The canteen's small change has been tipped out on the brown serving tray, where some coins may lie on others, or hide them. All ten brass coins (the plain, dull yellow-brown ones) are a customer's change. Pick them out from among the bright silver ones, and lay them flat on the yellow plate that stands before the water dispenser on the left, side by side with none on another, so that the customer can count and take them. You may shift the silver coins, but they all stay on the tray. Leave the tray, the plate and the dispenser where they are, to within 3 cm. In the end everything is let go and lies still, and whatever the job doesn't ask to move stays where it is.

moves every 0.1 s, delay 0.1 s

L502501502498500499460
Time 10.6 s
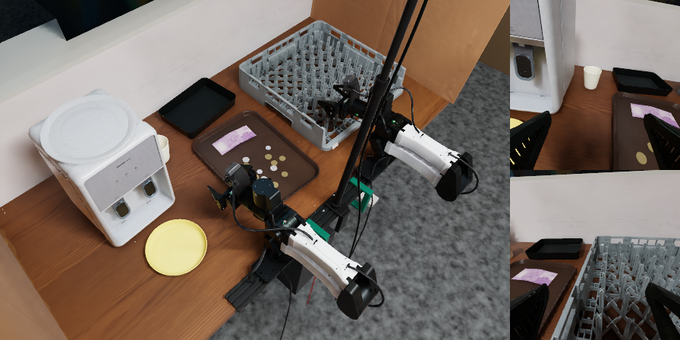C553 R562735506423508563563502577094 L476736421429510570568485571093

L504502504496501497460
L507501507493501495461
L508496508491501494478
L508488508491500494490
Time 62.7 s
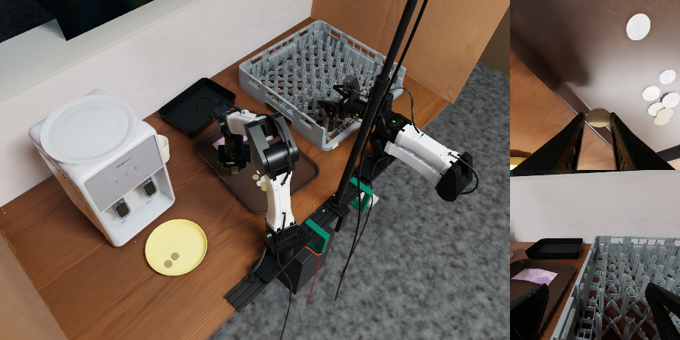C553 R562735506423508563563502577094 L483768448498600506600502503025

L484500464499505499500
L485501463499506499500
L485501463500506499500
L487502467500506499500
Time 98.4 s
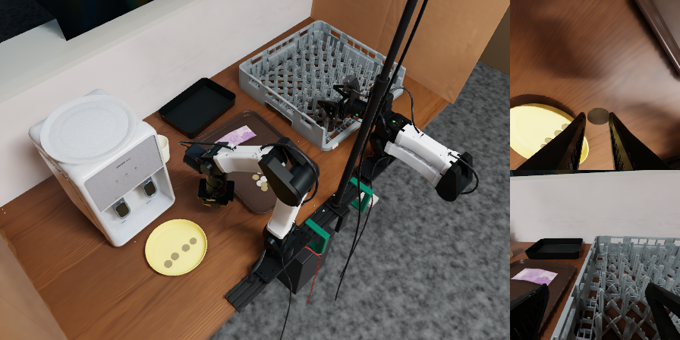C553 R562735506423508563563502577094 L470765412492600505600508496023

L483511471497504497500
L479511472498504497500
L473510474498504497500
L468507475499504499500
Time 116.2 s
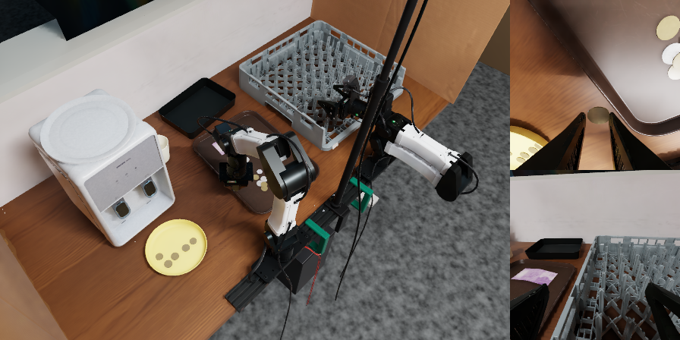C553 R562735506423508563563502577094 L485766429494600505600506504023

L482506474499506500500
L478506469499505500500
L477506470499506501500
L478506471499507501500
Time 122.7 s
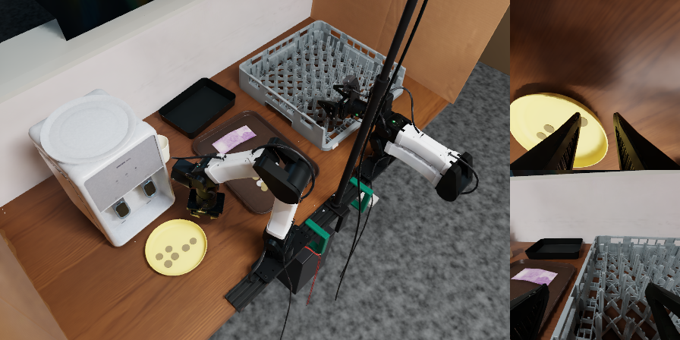C553 R562735506423508563563502577094 L466768408490599505599511491032

L527496524500495501500
L526496524500494500500
L525496525500494500500
L524496526500494501500
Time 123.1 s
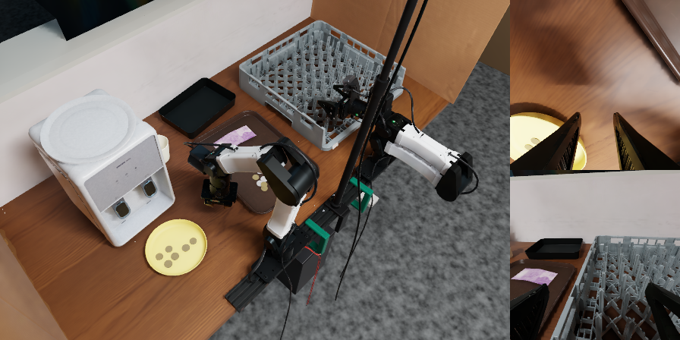C553 R562735506423508563563502577094 L474768416492600505599508492032

L524496528500494501500
L523496530500494501500
L522495532500494501500
L521493536501494501500
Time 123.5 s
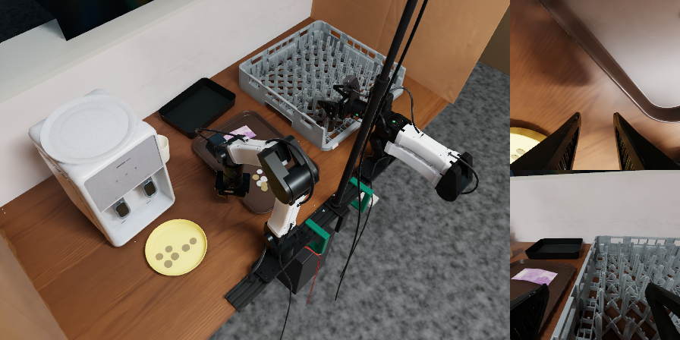C553 R562735506423508563563502577094 L485769424496600504600505492032

L512493527502494502500
L513493527502494502500
L518494530502495501500
L516494529502496501500
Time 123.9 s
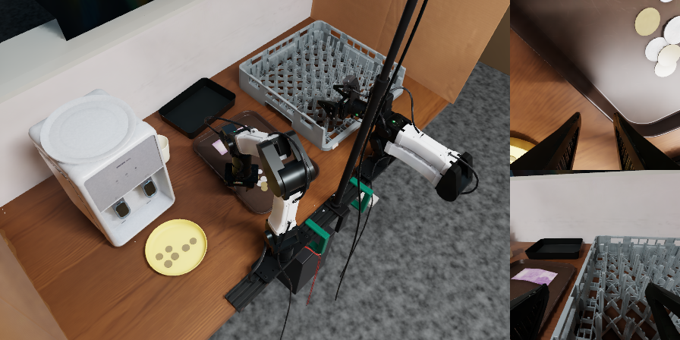C553 R562735506423508563563502577094 L491769432497600503600503495032

L519495528502496501500
L525497529502496500500
L523497526502497500500
L527500523503496500500
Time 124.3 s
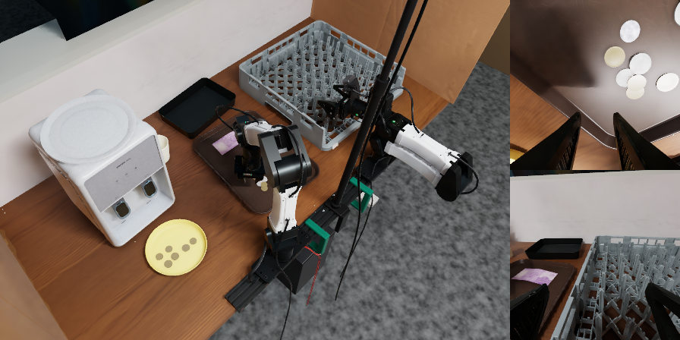C553 R562735506423508563563502577094 L499770440498600502600502496032

L529501521503495500500
L529502520504496499500
L525503515504496499500
L521503511504496499500
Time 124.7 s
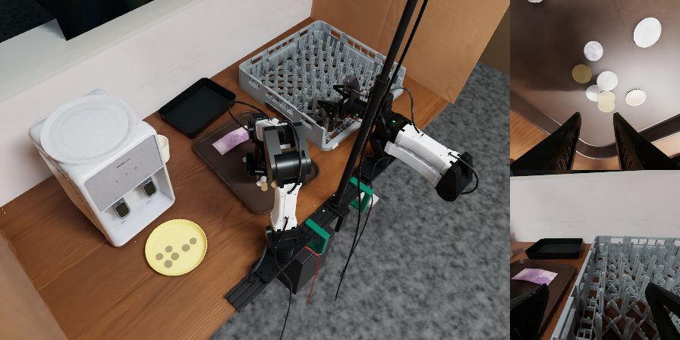C553 R562735506423508563563502577094 L508772444499600502600501498032

L520504507502497499500
L518506502
L515506500
L512505500
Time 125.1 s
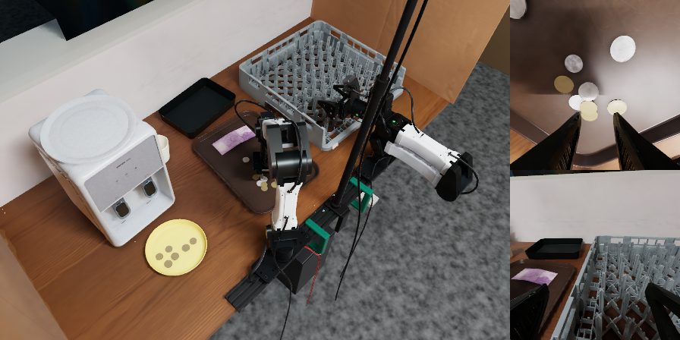C553 R562735506423508563563502577094 L513773446500600504600500500032

L511504500
L511504500
L511505499
L511505499
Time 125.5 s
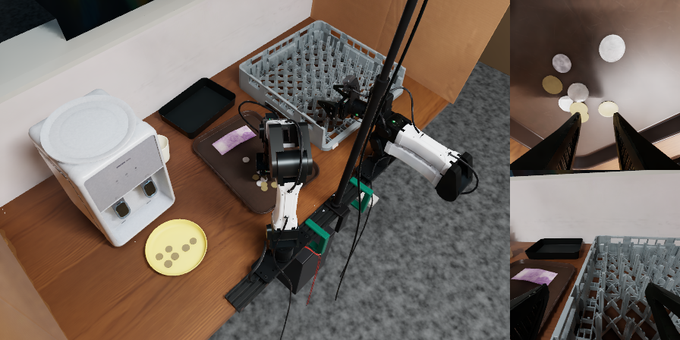C553 R562735506423508563563502577094 L516774446500600504600500500032

L509504499
L506503500
L504502500
L503501500
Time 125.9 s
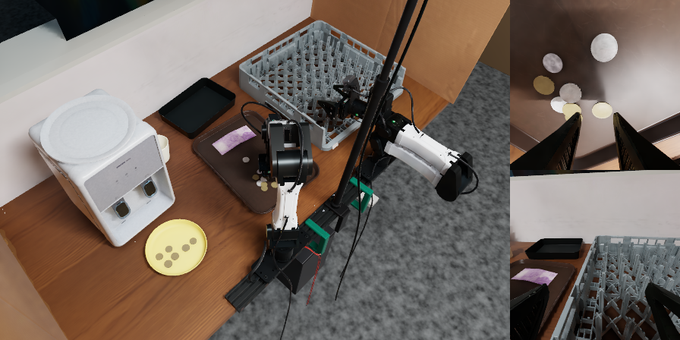C553 R562735506423508563563502577094 L517774446500600504600500501032

L503501500
L503501500
L502501500
hold
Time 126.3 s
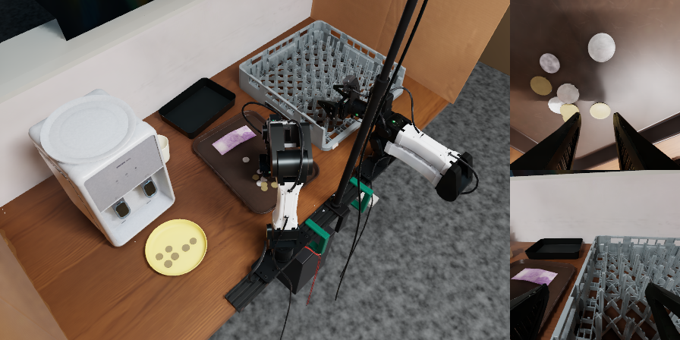C553 R562735506423508563563502577094 L518775446500600504600500501032

hold
hold
hold
L499504498499500500500
L499508496497500500500
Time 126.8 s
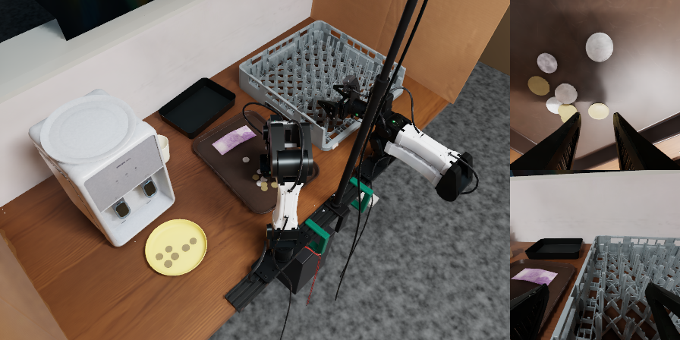C553 R562735506423508563563502577094 L518775446500600505600500501032

L499507496
L499509495496500500500
L499509495496500500500
L499510495496500500500
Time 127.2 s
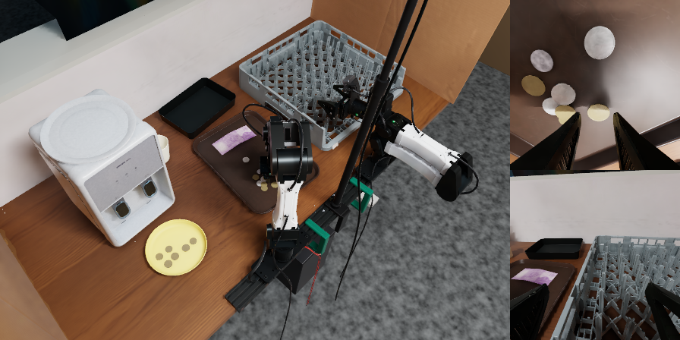C553 R562735506423508563563502577094 L518777444500600502600500501032

L498509495496500500500
L498509496496500500500
L498507497
L498506497
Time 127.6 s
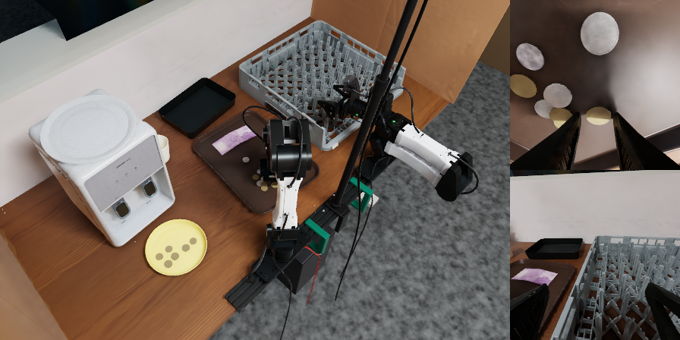C553 R562735506423508563563502577094 L518780443501600498600499501032

L498506497497500501500
L498507497
L498506497
L498506497
L498506497
L498506497
L498506497
L498506497
L498506497
L498506497497500501495
L498506497497500501495
L497506497498500501492
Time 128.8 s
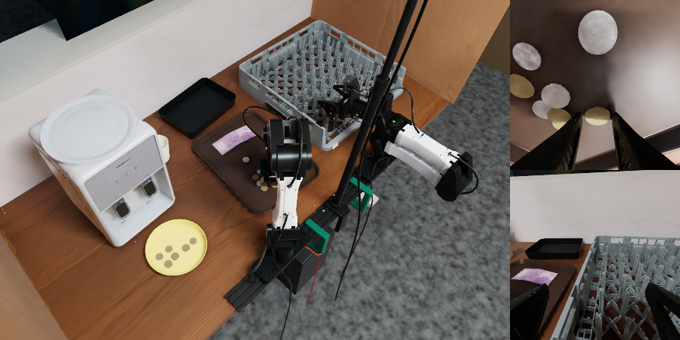C553 R562735506423508563563502577094 L519780443501600498600499501028

L496506497498500501492
L495506497497500502493
L495506497497500502495
L495506497497500502495
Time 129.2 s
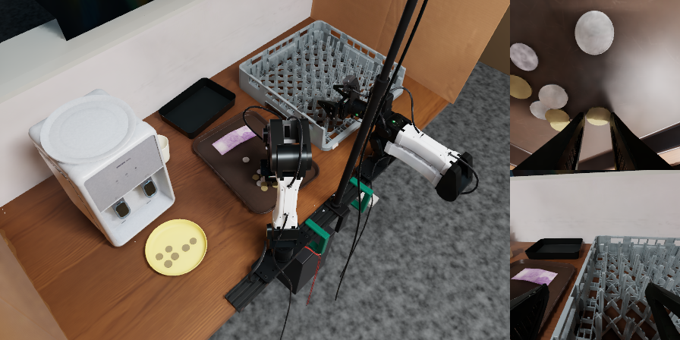C553 R562735506423508563563502577094 L519780443502600498600498501025

L495499500501500502506
L496492504504499502500
L496483507507499501500
L496474511510499501500
L496470513512500501500
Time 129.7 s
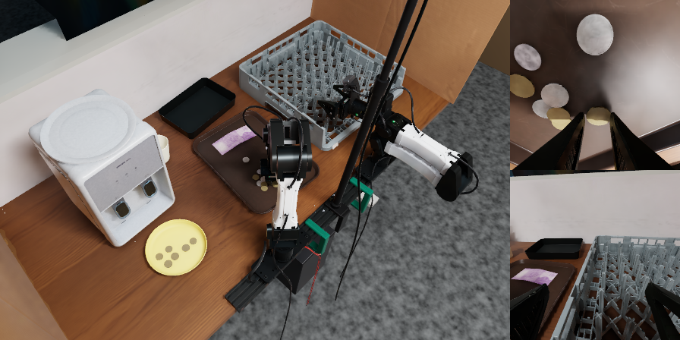C553 R562735506423508563563502577094 L519778444502600501600498501025

L497471511511500501500
L497480507507500500500
L497487504504500500500
L498492502
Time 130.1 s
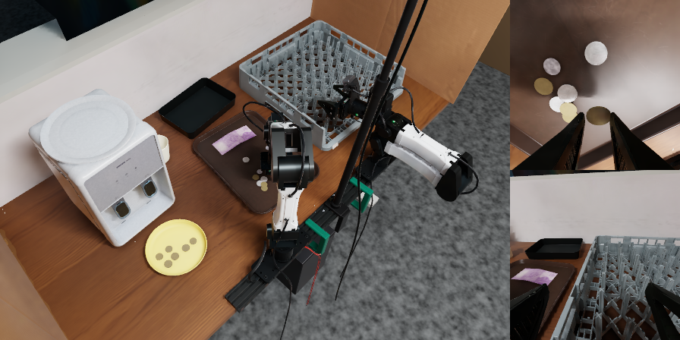C553 R562735506423508563563502577094 L519772447501599511600499500025

L498493502
L498493502
L498493502
L498493503
L498495503
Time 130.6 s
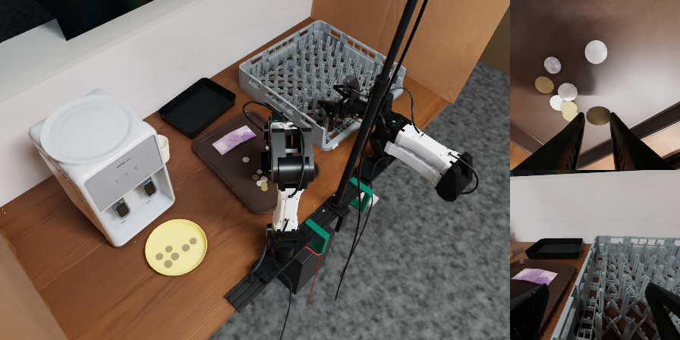C553 R562735506423508563563502577094 L519771446501599511600499500025

L498496503
L498497503
L498497503
L499498503
